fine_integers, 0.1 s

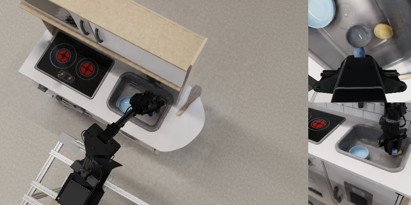R 319 -88 75, -12 -15 -98, 83 -56 -2, 21. Camera 143 -195 1261, 17 10 -98, 50 -86 0
31909,-8811,7482,26952,14340,-2786,2109

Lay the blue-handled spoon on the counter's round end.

32422,-8306,9067,26769,14516,-2490,22
